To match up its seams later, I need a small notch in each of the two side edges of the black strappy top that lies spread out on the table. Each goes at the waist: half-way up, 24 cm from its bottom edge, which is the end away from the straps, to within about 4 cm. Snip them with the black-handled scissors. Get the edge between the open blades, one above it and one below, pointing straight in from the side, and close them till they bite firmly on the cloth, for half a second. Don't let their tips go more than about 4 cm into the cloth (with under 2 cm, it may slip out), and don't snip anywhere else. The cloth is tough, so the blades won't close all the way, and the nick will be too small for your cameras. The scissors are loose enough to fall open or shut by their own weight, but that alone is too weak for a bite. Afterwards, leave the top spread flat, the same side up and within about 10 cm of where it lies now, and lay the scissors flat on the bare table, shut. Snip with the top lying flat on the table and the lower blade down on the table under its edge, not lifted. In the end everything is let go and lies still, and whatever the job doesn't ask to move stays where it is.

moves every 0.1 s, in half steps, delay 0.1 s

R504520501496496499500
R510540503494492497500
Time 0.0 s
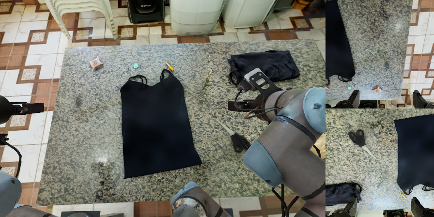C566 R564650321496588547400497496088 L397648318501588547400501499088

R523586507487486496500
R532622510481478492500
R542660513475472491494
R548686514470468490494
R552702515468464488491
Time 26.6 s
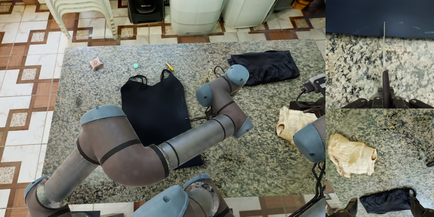C566 R622664324520588543403512521086 L561737353495600499482500598013

L539478507503500490490
L556482511503500492490
L566486513501500494490
L568494511
L551496507
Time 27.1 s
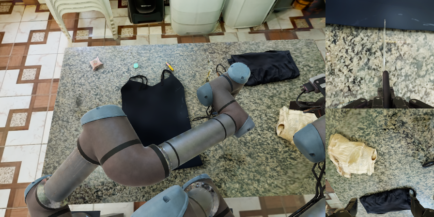C566 R622664324520588543403512521086 L566735354500600500482500598013

L535496505
L520498501
L510498501
L506500499
hold
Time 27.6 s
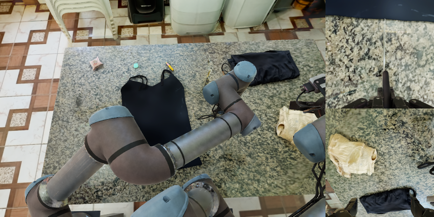C566 R622664324520588543403512521086 L571734355500600500482500598013

hold
hold
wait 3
L500478500502500498490
L502454500501502494490
L504406497502500488490
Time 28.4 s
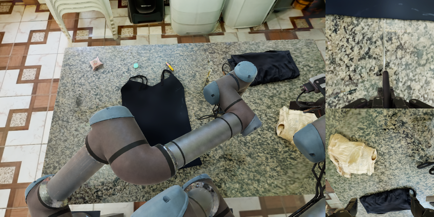C566 R622664324520588543403512521086 L572734355500600500482500598013

L504362497504500481490
L460350491505476479490
L417348485506454481490
L364380478506426485490
L323412471505404489490
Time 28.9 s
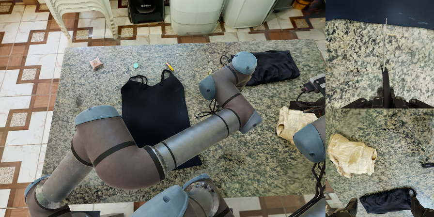C566 R622664324520588543403512521086 L569716354508600502475500597013

L296440467503392494490
L279458465502384498490
L271466462502380498490
L267470462500378500490
L265474461500378500490
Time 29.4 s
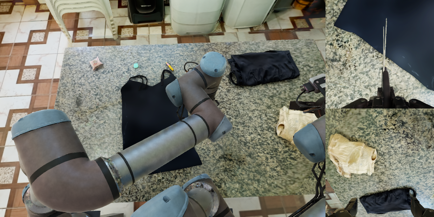C566 R622664324520588543403512521086 L536706348508599509423500564013

L265476461500378500490
L265480461502376500490
L265482461502376500490
L265488461502376500490
L265494459502376500490
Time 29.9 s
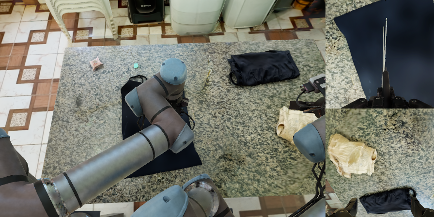C566 R622664324520588543403512521086 L504703343501599512401500512013

L265500459500376500490
L266506456500376500490
L266512456500376500490
L266516456500376500490
L266518456500376500490
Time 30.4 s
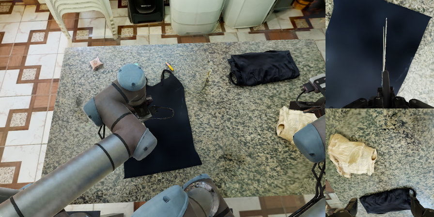C566 R622664324520588543403512521086 L469703337494599510414500449013

L266520456500376500490
L266522456500378500490
L268522456500378500490
L272526456500378500490
L276530455500380500490
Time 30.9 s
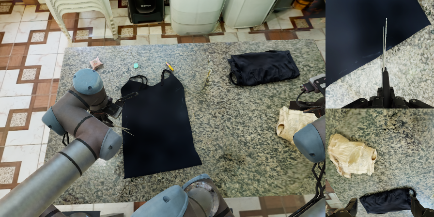C566 R622664324520588543403512521086 L434706331489599505462500408013

L317556462500398500490
L359582468500416500490
L417608481500444500490
L460626489500464500490
L489616495500480500490
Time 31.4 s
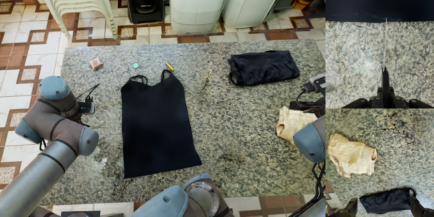C566 R622664324520588543403512521086 L410715326488599499510500401013

L504602497500490500490
L506572499
L506546499
L504526499
L502512500
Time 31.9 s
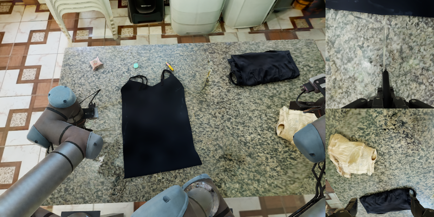C566 R622664324520588543403512521086 L409729326488599498517500401013

L500506500
hold
hold
hold
hold
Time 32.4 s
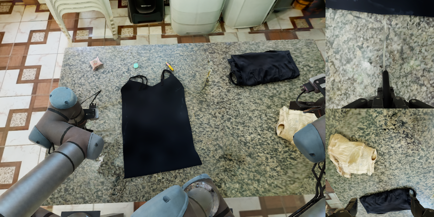C566 R622664324520588543403512521086 L409730326488599498517500401013

hold
L504504499
L508512501
L516514502
L525516505
L529512506
L533510506
L535506505
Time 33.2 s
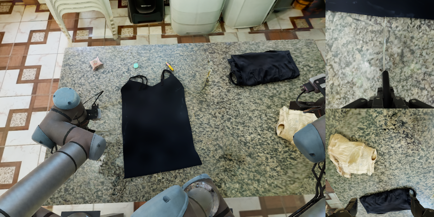C566 R622664324520588543403512521086 L412732326488599498517500401013

L537504507
L537504507
L538504509
L538504509502500498490
L538504509
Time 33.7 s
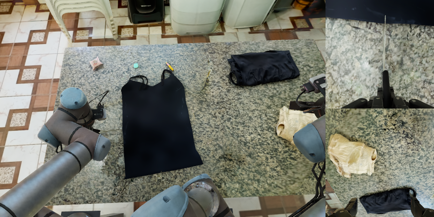C566 R622664324520588543403512521086 L417733327488599498517500401013

L537504507501500496490
L537506507501500494490
L527510506503500490490
L515516504502500486490
L504520503504500481490
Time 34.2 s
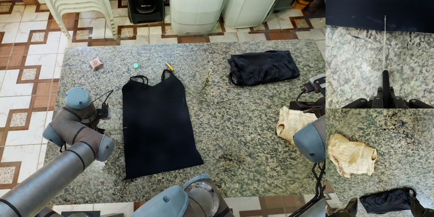C566 R622664324520588543403512521086 L422734328491600498517500401013

L496526499503500479490
L494524499502500484490
L494520499502500488490
L494516499501500492490
L496512499
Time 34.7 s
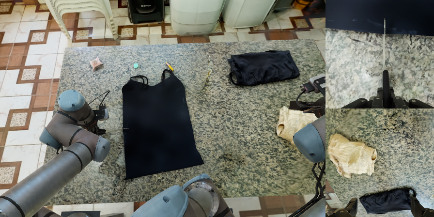C566 R622664324520588543403512521086 L422737328499600500517500401013

L496510501
L498510500
L498508500
L498506498
L498506498
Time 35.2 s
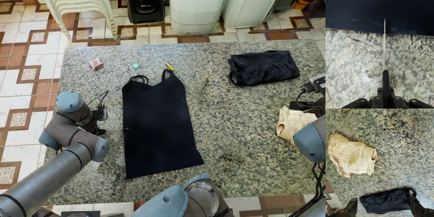C566 R622664324520588543403512521086 L422738328501600500517500401013

L498506498
L498504498
L498504498
L497504496
L497504496
L497504496
L497504496
L497504496
L497504496
L497504496
L497504496
L497504496
L500494498499500504490
L504482497497500510490
L489478495498500512490
L477476495498500514490
L459480493499500510490
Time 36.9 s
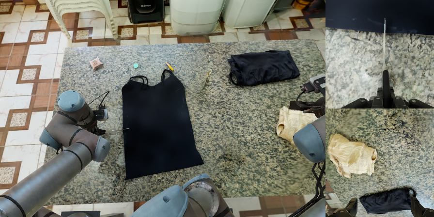C566 R622664324520588543403512521086 L421737328498600499517500401013

L442484491499500508490
L436490492
L436494490
L451496492
L467498494
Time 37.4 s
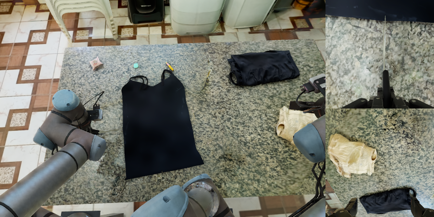C566 R622664324520588543403512521086 L414735327494600499517500401013

L481500496
L490500497
L494500499
hold
hold
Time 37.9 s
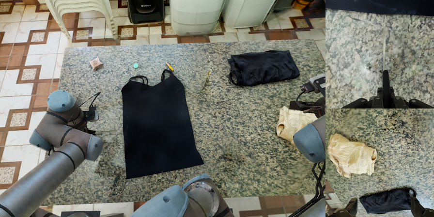C566 R622664324520588543403512521086 L410735326494600499517500401013

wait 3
L496504503491500493490
L488508504484498488490
L479514509471498478490
L471518512462496471490
L470520514456496470490
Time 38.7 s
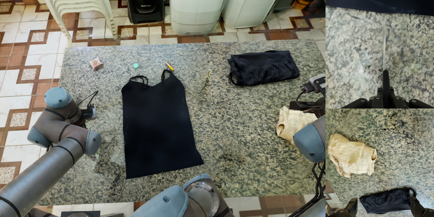C566 R622664324520588543403512521086 L408736326500600491517491402013

L470522514451496468490
L476522515446496473490
L482522517443496477490
L488522518441498482490
L492522517440498486490
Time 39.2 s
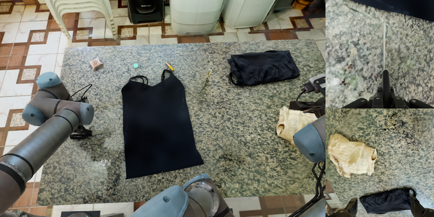C566 R622664324520588543403512521086 L405739328513594467516465408013

L496520515446500489490
L498516512452500490490
L499512510467500494490
L499508506479500495490
L501504504490500497490
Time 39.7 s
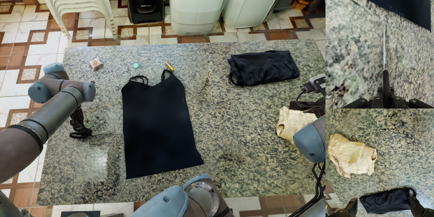C566 R622664324520588543403512521086 L404742330518581444514441420013

L501502504
hold
hold
hold
hold
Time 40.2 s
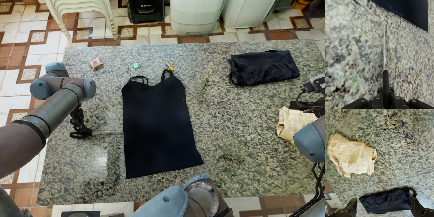C566 R622664324520588543403512521086 L404742330518579441513439422013

L500500500500500500514
L500500500500500500512
L500498500500500500512
L500498500500500500512
L497502504488500498510
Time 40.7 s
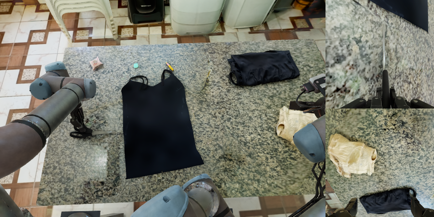C566 R622664324520588543403512521086 L404742331518579441513439422026

L493506509477500497500
L490510513461500493505
L486514516448500491505
L465514529459500493506
L445512542473500495505
